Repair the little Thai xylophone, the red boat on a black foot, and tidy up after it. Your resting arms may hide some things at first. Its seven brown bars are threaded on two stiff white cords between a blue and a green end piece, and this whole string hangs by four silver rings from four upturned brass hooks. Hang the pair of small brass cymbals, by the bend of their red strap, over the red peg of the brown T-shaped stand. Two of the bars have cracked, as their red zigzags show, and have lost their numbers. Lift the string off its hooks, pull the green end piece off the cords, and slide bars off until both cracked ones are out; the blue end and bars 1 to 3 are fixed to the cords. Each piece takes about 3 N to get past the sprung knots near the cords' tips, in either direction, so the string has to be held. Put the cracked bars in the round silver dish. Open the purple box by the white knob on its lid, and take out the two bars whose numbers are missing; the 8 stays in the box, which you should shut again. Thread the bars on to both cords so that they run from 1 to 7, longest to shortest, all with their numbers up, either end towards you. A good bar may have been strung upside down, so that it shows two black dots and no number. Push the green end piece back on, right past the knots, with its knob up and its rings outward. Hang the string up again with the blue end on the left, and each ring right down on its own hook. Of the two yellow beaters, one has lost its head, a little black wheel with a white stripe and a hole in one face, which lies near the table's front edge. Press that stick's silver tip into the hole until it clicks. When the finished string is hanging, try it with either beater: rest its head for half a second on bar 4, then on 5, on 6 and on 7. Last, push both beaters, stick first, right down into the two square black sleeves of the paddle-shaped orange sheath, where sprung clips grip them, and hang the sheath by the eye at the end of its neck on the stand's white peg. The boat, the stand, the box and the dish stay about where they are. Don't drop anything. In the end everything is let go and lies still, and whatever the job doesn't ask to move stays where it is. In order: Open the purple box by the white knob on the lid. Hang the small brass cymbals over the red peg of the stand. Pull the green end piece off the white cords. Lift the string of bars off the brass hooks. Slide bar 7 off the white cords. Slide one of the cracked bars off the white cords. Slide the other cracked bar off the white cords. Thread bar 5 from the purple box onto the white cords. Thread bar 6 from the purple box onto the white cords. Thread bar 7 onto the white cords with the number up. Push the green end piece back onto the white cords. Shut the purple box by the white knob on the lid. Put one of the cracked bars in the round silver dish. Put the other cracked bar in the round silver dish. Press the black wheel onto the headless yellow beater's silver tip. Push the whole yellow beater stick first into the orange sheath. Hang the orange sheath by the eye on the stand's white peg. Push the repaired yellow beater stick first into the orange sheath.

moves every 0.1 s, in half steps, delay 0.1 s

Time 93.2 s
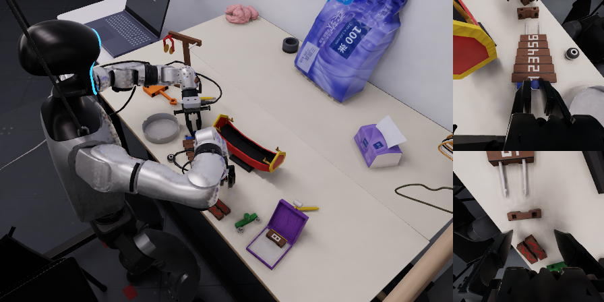C550 R494712396498597524599499514069e490649349 L481710444512574434402500481014e429666462

R484472545608488514500
R496466538589490508500
R504470525553494500500
R505480514526498498500
R500486510510498500500
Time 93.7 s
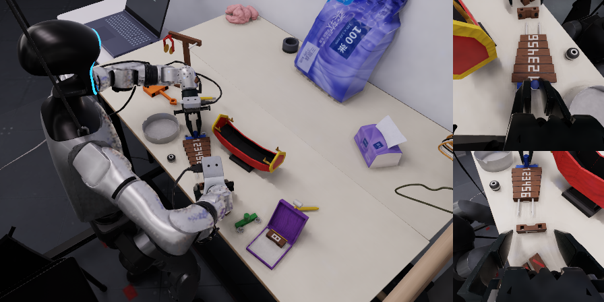C550 R492710400487564576598499517069e481654331 L481710444512574434402500481014e429666462

R498494504
R497496502
R497496502
R496498501
R496498501
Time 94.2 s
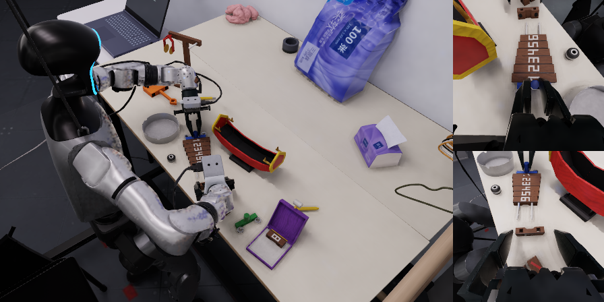C550 R492709401487562577598498518069e481654331 L481710444512574434402500481014e429666462

hold
hold
hold
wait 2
R497514502499494498500
R492528506499488498500
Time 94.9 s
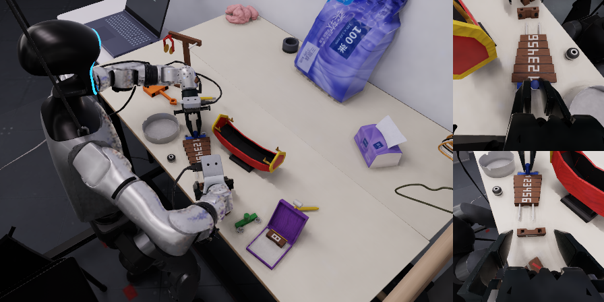C550 R491709401486561578598499518069e481655331 L481710444512574434402500481014e429666462

R494534505499490498500
R497530500
R502518499
R502510499
R499506498499500498473
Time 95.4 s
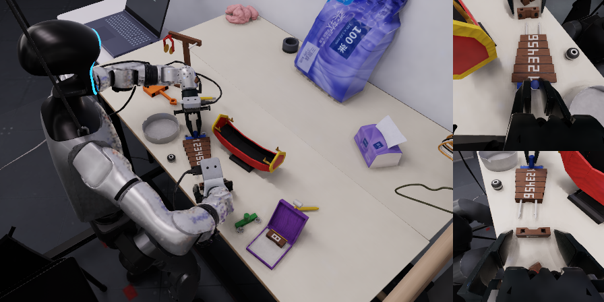C550 R491714402483561577597498522069e481658333 L481710444512574434402500481014e429666462

R497504500500500500473
R497504500500498500485
R497504500498498501489
R499504498497500500489
R499504498497500500489
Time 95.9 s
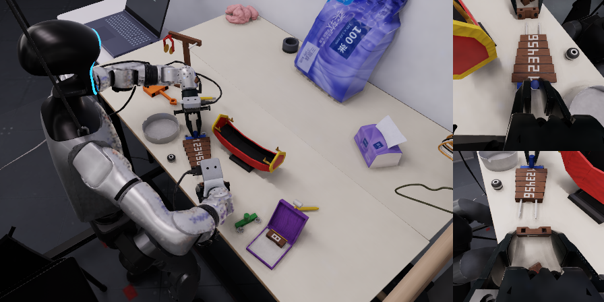C550 R491714402483561578597498523053e482658333 L481710444512574434402500481014e429666462

R499496496472500493490
R500490490448500487490
R498494487416500481490
R492502483396502478490
R491512474384504475490
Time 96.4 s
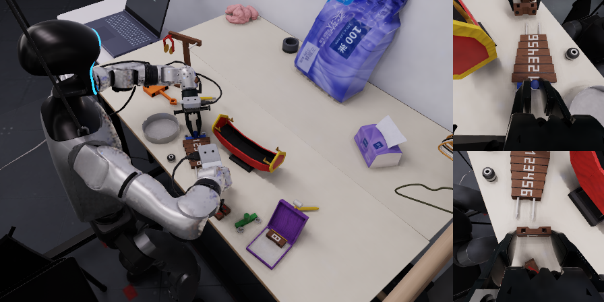C550 R491711404490584553597495526053e486652342 L481710444512574434402500481014e429666462

R495514461380508473490
R507514460387510473490
R518510461394512470490
R523508468425512477490
R528508477454512479490
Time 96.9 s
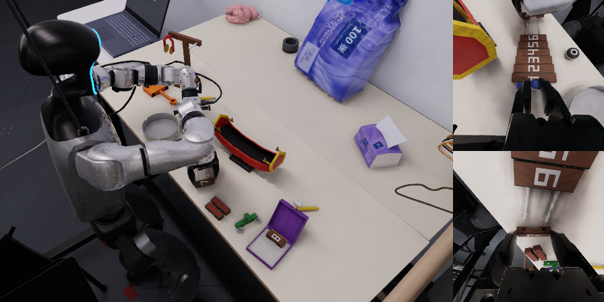C550 R487714403507597476595501531053e487649380 L481710444512574434402500481014e429666462

R524506482480510490490
R518506487490506493490e491496512
R514504489496502495490
R511504492
R507504492499502498517
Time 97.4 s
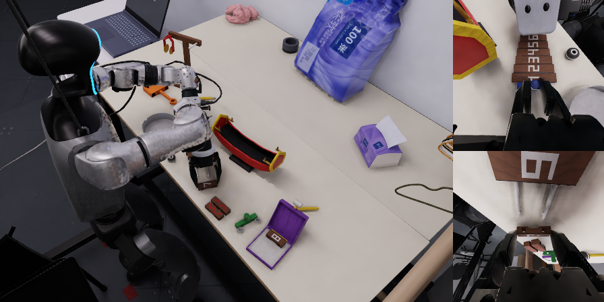C550 R489715401511592462596500527053e482648389 L481710444512574434402500481014e429666462

R508504494499502498517
R506502495499502498511
R507498502
R504498502
R503498500
